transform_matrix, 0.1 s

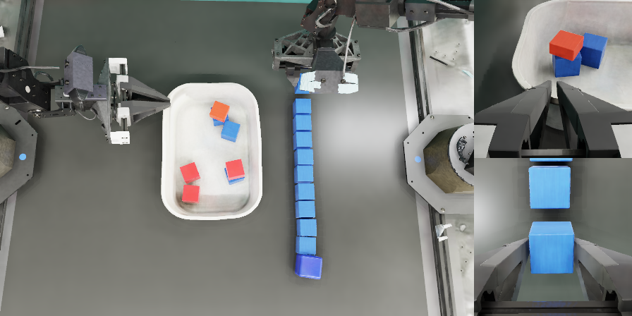R 155 -160 56, -20 0 -98, -1 100 0, 29. L 97 118 75, 10 -97 -24, -99 -11 1, 0. Camera -137 -4 677, 21 -3 -98, 1 -100 4
right matrix: -0.979 -0.014 -0.202 0.155 -0.014 1.000 0.000 -0.160 0.202 0.003 -0.979 0.056; gripper: 0.029
left matrix: 0.032 -0.994 0.104 0.097 -0.237 -0.109 -0.965 0.118 0.971 0.006 -0.239 0.075; gripper: 0.000

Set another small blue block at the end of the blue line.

right matrix: -0.978 -0.011 -0.209 0.154 -0.009 1.000 -0.008 -0.162 0.209 -0.006 -0.978 0.052; gripper: 0.017
left matrix: 0.034 -0.995 0.094 0.094 -0.257 -0.099 -0.961 0.118 0.966 0.008 -0.259 0.070
